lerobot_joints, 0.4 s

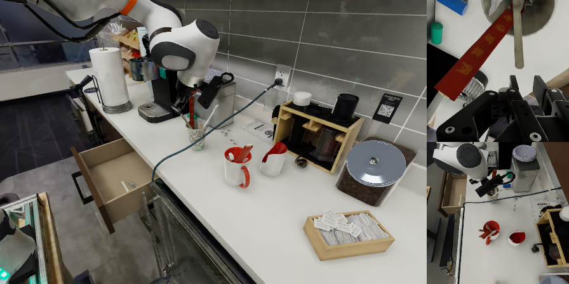R joints -19 12 16 -108 34 116 -140, 609 81 387, 1 55 -83, -87 -41 -28, 24. Camera 245 -581 722, 52 65 -55, 78 -62 1
{"j1.pos": -18.8, "j2.pos": 11.9, "j3.pos": 15.6, "j4.pos": -108.2, "j5.pos": 34.2, "j6.pos": 115.7, "j7.pos": -140.5, "grip.pos": 27}

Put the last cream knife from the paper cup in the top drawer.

{"j1.pos": -17.9, "j2.pos": 15.8, "j3.pos": 16.2, "j4.pos": -108.1, "j5.pos": 34.2, "j6.pos": 120.4, "j7.pos": -141.4, "grip.pos": 27}
